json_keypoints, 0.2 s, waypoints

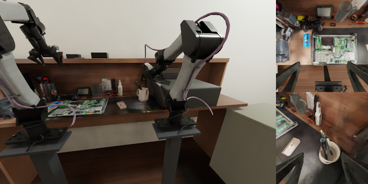R 325 -222 195, 65 49 -58, 64 -77 7, 72. L 269 352 310, 48 0 -88, 0 -100 0, 90. Camera -395 -64 338, 94 -13 -32, -14 -99 0
{"right": {"points": [246.7, -279.9, 264.8, 295.4, -186.5, 191.4, 354.0, -256.7, 198.2]}, "left": {"points": [211.4, 352.4, 415.3, 268.9, 297.3, 310.2, 268.8, 406.9, 309.8]}}

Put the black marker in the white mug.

{"right": {"points": [239.1, -286.3, 284.8, 265.5, -181.4, 209.5, 342.9, -258.5, 208.4]}, "left": {"points": [211.4, 352.4, 415.3, 268.9, 297.2, 310.2, 268.8, 406.8, 309.7]}}
